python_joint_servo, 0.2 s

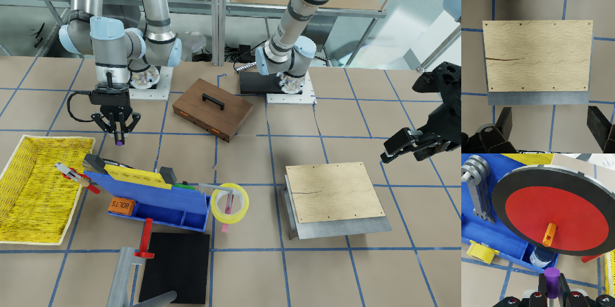R joints 84 -101 134 -160 -91 -20, 497 -294 232, 58 -8 -81, 17 -96 21, 14. L joints -74 -110 -57 -103 90 191, 640 413 412, 0 0 -100, -8 100 0, 76. Camera 860 13 813, -48 5 -87, 1 100 5
right.servo_j([1.474, -1.768, 2.336, -2.790, -1.595, -0.357])
right.gripper.move(0.014)
left.servo_j([-1.299, -1.913, -0.991, -1.793, 1.569, 3.334])
left.gripper.move(0.076)

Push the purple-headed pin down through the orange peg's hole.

right.servo_j([1.582, -1.659, 2.359, -3.145, -1.726, -0.140])
right.gripper.move(0.000)
